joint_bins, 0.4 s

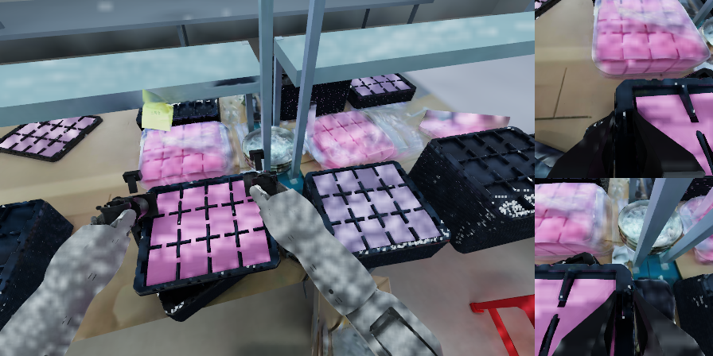R joints -24 -2 38 84 -45 -49 -43, 677 92 182, 70 13 -70, 19 -98 1, 26. L joints -2 43 -6 -100 64 42 -30, 604 442 168, 70 12 -71, 19 -98 1, 27. Torso joints -214. Base. Head 0 50. Camera 159 60 809, 65 0 -76, 0 -100 0

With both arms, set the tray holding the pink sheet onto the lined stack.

128 125 129 132 120 128 120 0 133 142 116 128 140 121 127 0 128 128 128 128 128 128
